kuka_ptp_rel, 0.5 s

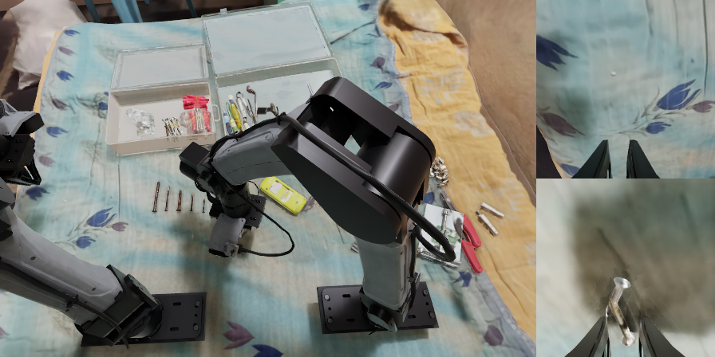R joints 53 114 63 -42 0 -110, 189 39 4, -4 -5 -100, 29 96 -6, 21. L joints 42 103 82 -70 0 43, 240 427 144, -2 -1 -100, -1 -100 1, 13. Camera -41 3 629, 48 -4 -88, -5 -100 2

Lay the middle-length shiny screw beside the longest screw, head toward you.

R: PTP_REL {A1 -0.03, A2 -0.25, A3 -0.31, A4 0.38, A5 0.12, A6 -0.24}
R: GRIP(0.0)
